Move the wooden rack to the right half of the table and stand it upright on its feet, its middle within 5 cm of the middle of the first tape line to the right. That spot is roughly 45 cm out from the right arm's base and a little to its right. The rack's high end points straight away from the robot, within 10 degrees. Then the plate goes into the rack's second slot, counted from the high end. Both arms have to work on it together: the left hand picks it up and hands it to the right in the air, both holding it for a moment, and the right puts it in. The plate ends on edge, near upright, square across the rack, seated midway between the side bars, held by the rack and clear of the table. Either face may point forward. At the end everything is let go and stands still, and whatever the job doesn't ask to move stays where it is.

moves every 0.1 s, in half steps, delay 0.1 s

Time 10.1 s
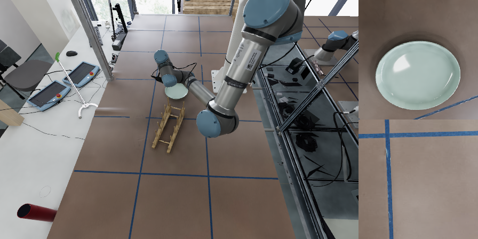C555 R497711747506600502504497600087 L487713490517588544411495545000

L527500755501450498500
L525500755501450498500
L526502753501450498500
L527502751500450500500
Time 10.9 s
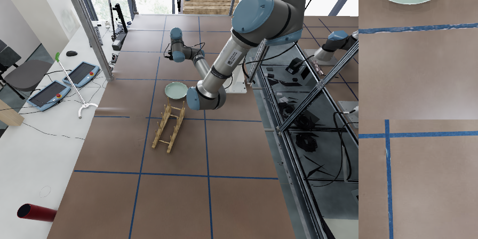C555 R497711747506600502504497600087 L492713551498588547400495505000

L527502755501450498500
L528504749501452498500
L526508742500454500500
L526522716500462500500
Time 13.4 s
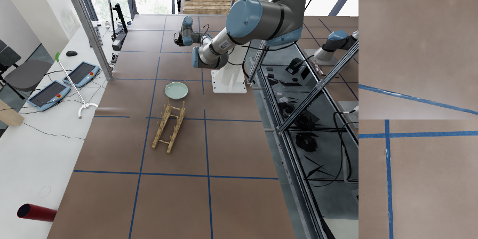C555 R497711747506600502504497600087 L499729614481588543405495469000

L490494451500514500536
L481494414500522500536
L467488363500538500527
L460484324500548500512
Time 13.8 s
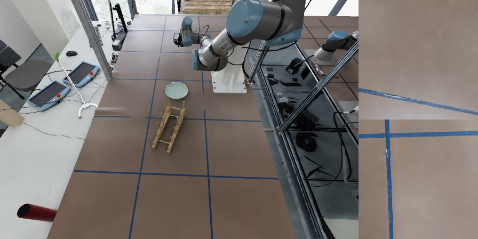C555 R497711747506600502504497600087 L498728610484588545404495474031

L456480296500558500500
L455476278500562500500
L453474271500564500500
L453474267500566500500
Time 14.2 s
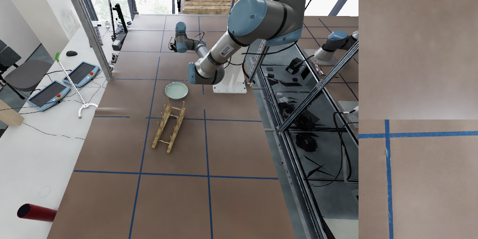C555 R497711747506600502504497600087 L493726588494588547400496496037

L453474267500566500500
L454474265500566500500
L454474265500566500500
L454474265500566500500
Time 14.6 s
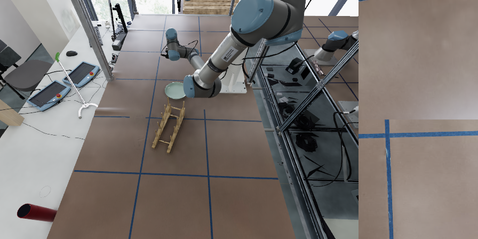C555 R497711747506600502504497600087 L488723561507588547403496523037

L454472263500566500500
L453472260500568500500
L452472262500568500500
L452472262500566500500
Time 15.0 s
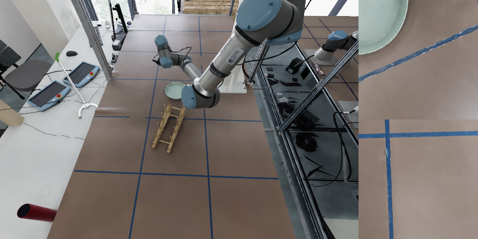C555 R497711747506600502504497600087 L482720533520588543413496549037

L454472265502566501500
L454472265502566501500
L455472268502566501500
L455470268500566500500
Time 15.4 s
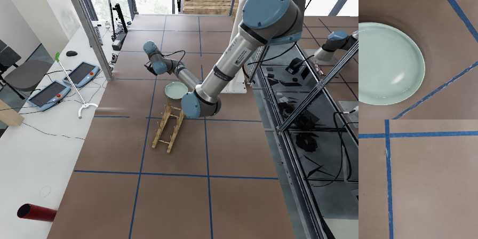C555 R497711747506600502504497600087 L477717506531588535430496572037

L454470265501566498500
L453470260501566498500
L453470260501566498500
L455470261503566499500
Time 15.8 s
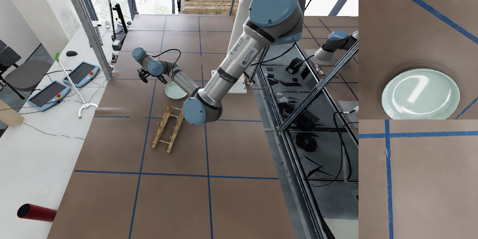C555 R497711747506600502504497600087 L471714478539588525453496588037

L456472264503566499500
L458472265501564498500
L462482275501556498500
L468490282501548498500
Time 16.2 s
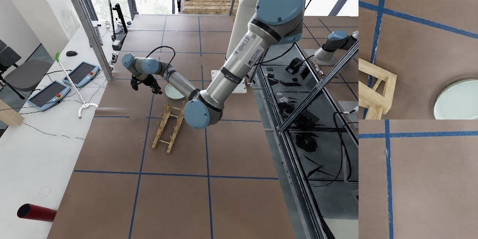C555 R497711747506600502504497600087 L465711450545588514479495598037

L476506296501534498500
L483518309500522500500
L488530318500512500500
L492536324500506500500
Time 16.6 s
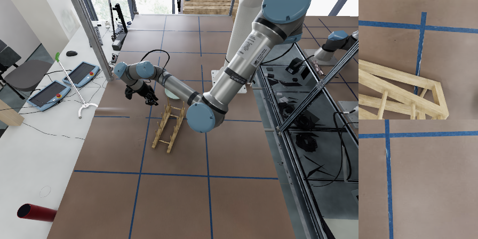C555 R497711747506600502504497600087 L462711426547588507495495600037

L493536342
L496534358
L496526393
L498520421
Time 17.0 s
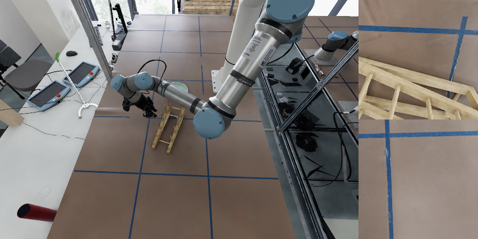C555 R497711747506600502504497600087 L461715408547588506497495600037

L499512450
L499508470
L499504480
L501502487
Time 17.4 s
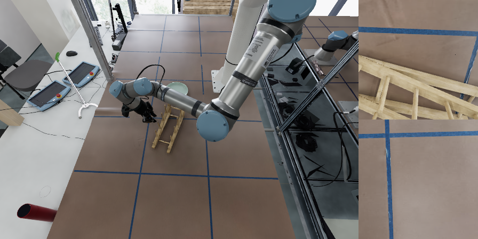C555 R497711747506600502504497600087 L460717401547588506497495600037

L500500489
L501500492
L500500494
L500500496
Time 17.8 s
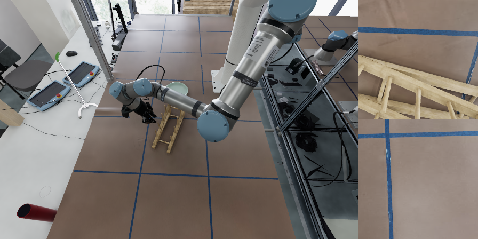C555 R497711747506600502504497600087 L460717400547588506497495600037

hold
hold
hold
hold
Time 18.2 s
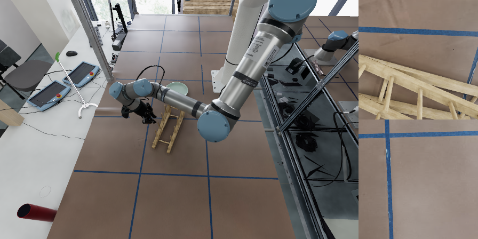C555 R497711747506600502504497600087 L460717399547588506497495600037

hold
L504504502
L504510500
L515528495
L523544492
L531556493
L533562494
L532558496
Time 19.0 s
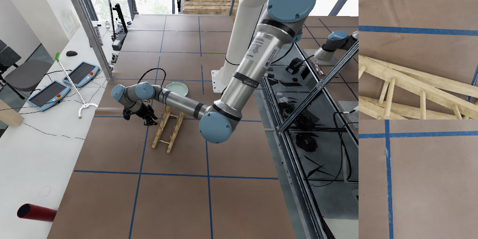C555 R497711747506600502504497600087 L462721398547588506497495600037

L529552499
L523540501
L518530503
L512520503498500499464
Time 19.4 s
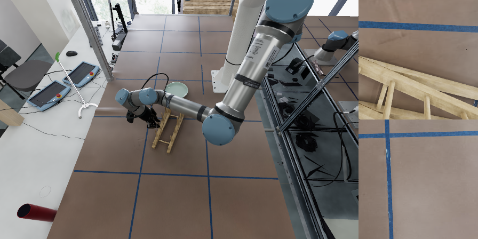C555 R497711747506600502504497600087 L465727398547588506497495600037

L507512503498500499464
L506508502500500500464
L504504502
L504504502500500500473
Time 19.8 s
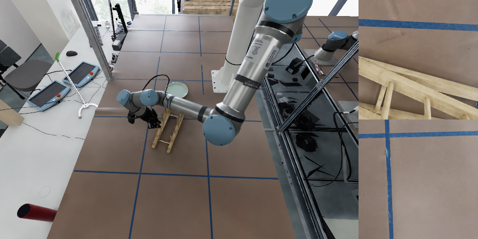C555 R497711747506600502504497600087 L466729398547588506497495600020

L503502503501500498488
L503502503501500498492
L503502503501500498492
L503502503501500498492
hold
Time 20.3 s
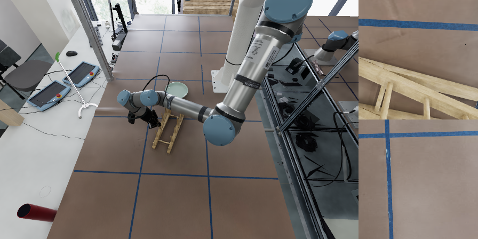C555 R497711747506600502504497600087 L466729398547588506497495600009

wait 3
L502496501
L501490503
L502462501
L499436502
L497412501
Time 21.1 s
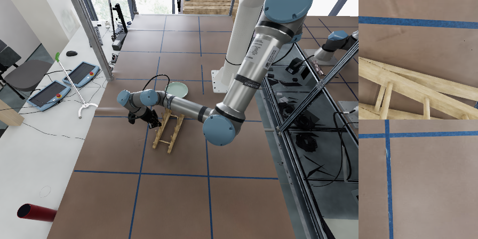C555 R497711747506600502504497600087 L467728398548588506497495600009

L495396502
L497410503
L497428503
L497452503
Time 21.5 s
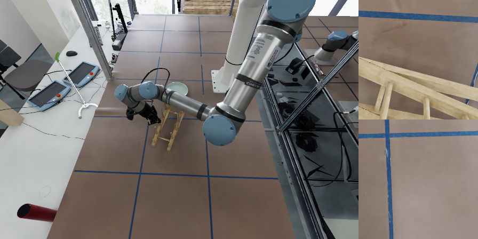C555 R497711747506600502504497600087 L467718398548588506497495600009

L497470503
L497482503
L497488503
L497492503
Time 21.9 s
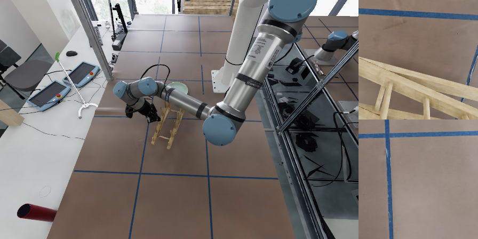C555 R497711747506600502504497600087 L467714398548588506497495600009

L497496501
hold
hold
hold
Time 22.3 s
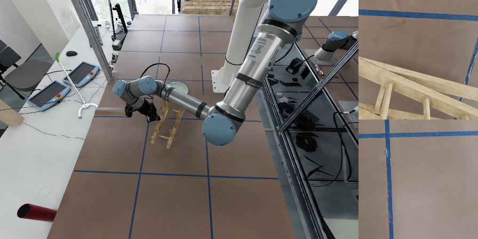C555 R497711747506600502504497600087 L467713398547588506497495600009

hold
L501502507500498500492
L503502514500496500492
L508502553500486500492
L515502590500478500492
L523504644500464500492
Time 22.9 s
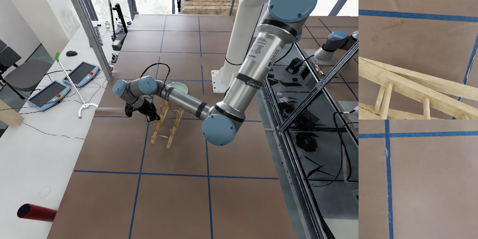C555 R497711747506600502504497600087 L467713400547588507495495600009

L530502685500454500492
L535502715500446500492
L540502735501440498492
L543500744501438498492
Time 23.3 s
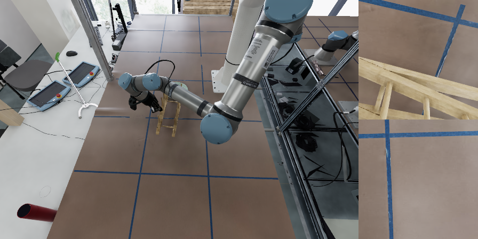C555 R497711747506600502504497600087 L469713420544588515477495597009

L543500749501436498492
L544498751501436498492
L544498751501436498492
L546498752501436498492
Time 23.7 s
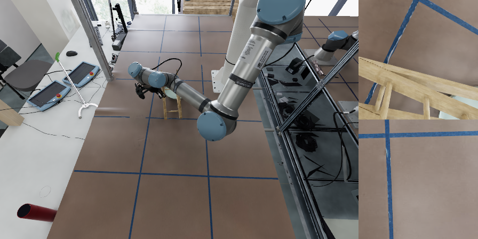C555 R497711747506600502504497600087 L473714449539589525453495588009

L545500754501436498492
L544502751501436498492
L543502753501436498492
L541500753503436499492
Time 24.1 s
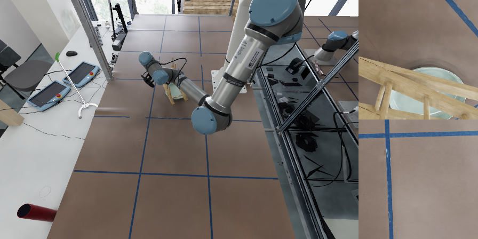C555 R497711747506600502504497600087 L478713479531589534431495573009

L541500753503436499492
L542500751503436499492
L542500751503434499492
L541500748503436499492
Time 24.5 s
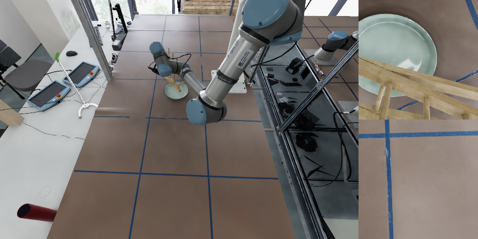C555 R497711747506600502504497600087 L482714509520589542415495552009

L540500745501436498492
L540500745501436498492
L540502745501436498492
L542502746501436498492
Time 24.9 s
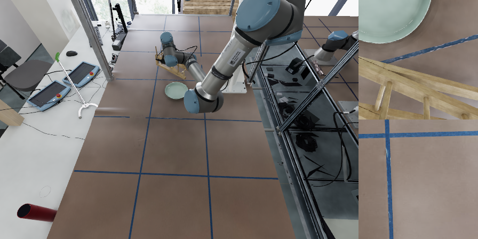C555 R497711747506600502504497600087 L487714538509588546404495528009

L542502746501436498492
L541500748500436500492
L542500746500436500492
L542504742500440500492
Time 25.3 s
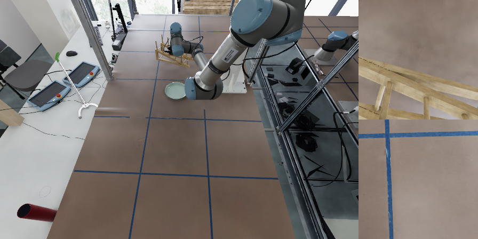C555 R497711747506600502504497600087 L491714568496588547400495501009

L540508735500442500492
L537524710500452500492
L535538685502462501492
L530552648500474500492
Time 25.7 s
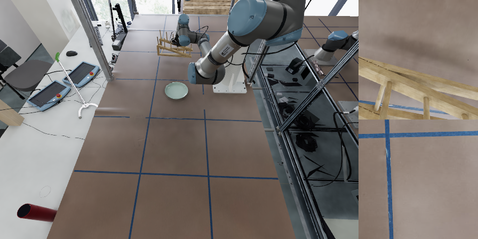C555 R497711747506600502504497600087 L495715595485588544403495477009

L525564618500484500492
L520566584500492500492
L515564558
L511554537
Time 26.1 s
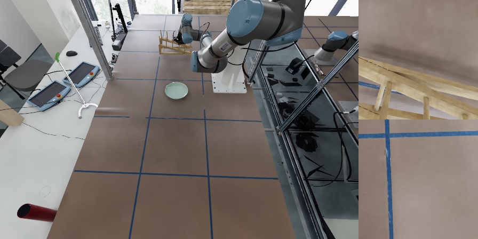C555 R497711747506600502504497600087 L497722611481588543405495469009

L509544521
L506532511
L506522507
L505514504
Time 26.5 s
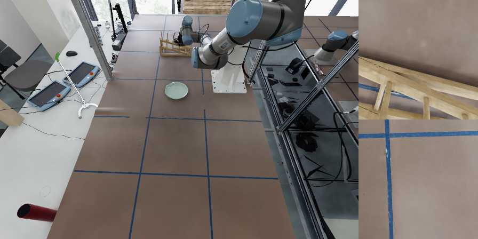C555 R497711747506600502504497600087 L498728614481588543405495469009

L505508504
L506504502
L506502502
L506502502
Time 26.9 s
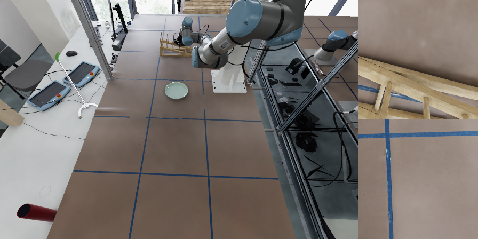C555 R497711747506600502504497600087 L498729614481588543405495469009

L504502502
hold
hold
hold
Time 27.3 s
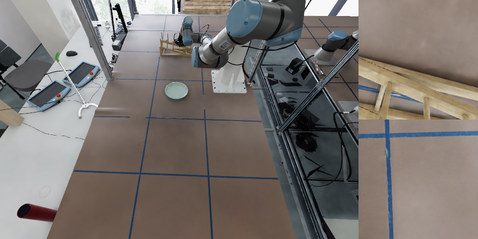C555 R497711747506600502504497600087 L498729614481588543405495469009

hold
L501500498500500500528
L501500498500500500528
L501500498500500500528
L501500498500500500528
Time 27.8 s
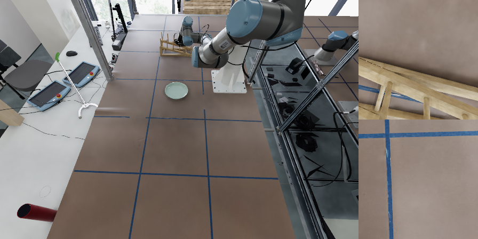C555 R497711747506600502504497600087 L498729614481588543405495469012

L499500497500500500522
L499502497500500500506
L499504497
hold
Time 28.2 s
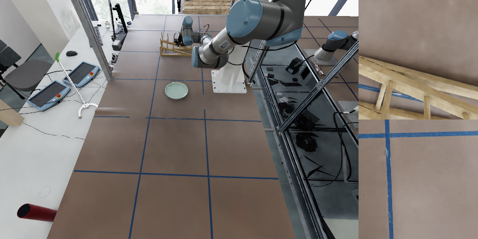C555 R497711747506600502504497600087 L499729614481588543405495469037

hold
hold
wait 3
L499494497
L502488496
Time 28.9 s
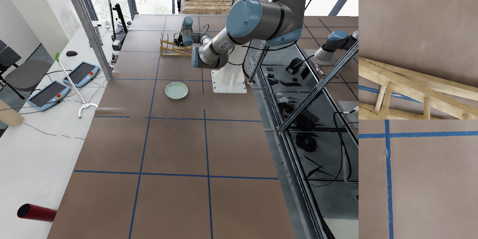C555 R497711747506600502504497600087 L499729614481588543405495469037

L507464483
L511440472
L515418441499506502500
L517404416498512504500
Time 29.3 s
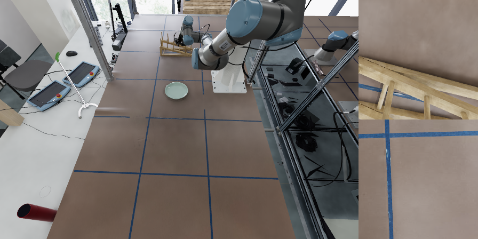C555 R497711747506600502504497600087 L499726613481588543405495469037

R500498494500500500460 L510426375497530512490
R502496486500500500460 L504450342495546517490
R506488455496500500460 L496484308494564526490
R510480424493500501490 L490510286492576529490
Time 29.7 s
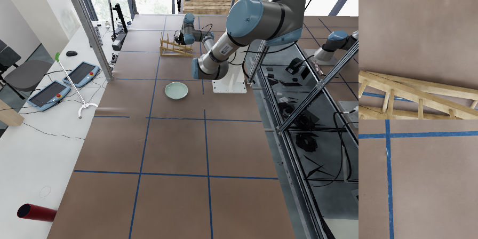C555 R497710746506600502504497600083 L501718600483588544403491479034

R515466379490500503460 L486528270493584534500
R518456345488500504469 L485538263492588536500
R521450321485500505484 L483542255492592536500
R522446308483500504484 L482544253491594537500
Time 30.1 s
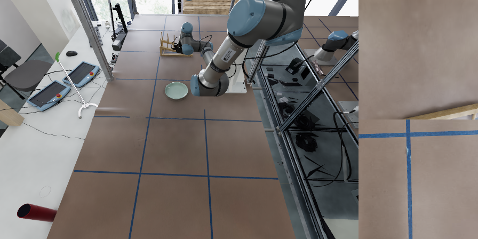C555 R498707734505600499504501600045 L499721573487588546403478513026

R524444298483500504490 L482546253491594537500
R524442294483500504500 L482546253491594537500
R525442290483500504500 L483546255491594537500
R526442288483500504500 L483546255492594536500
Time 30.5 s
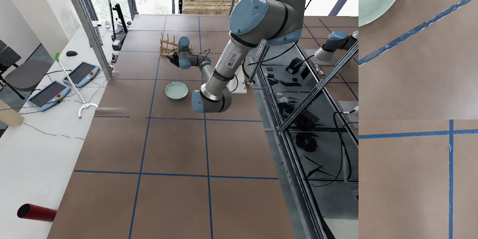C555 R500700711503600492504508600032 L497727543492588547420466549026

R527442291481500503500 L483546255492594536500
R527442293481500503500 L483546257492594536500
R527442293481500503500 L483546255492594536500
R527440293483498504500 L482546253491594537500
